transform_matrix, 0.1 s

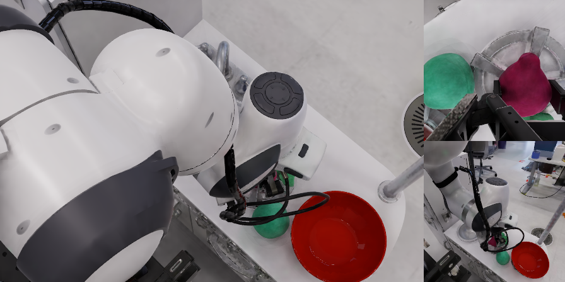R 584 -52 42, 0 0 -100, 45 90 0, 55. Camera 322 -206 1036, 23 24 -94, 72 -69 0
matrix: -0.895 0.445 0.000 0.584 0.445 0.895 0.000 -0.052 0.000 0.000 -1.000 0.042; gripper: 0.055

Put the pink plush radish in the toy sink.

matrix: -0.894 0.447 -0.004 0.580 0.447 0.894 0.006 -0.048 0.006 0.003 -1.000 0.068; gripper: 0.014
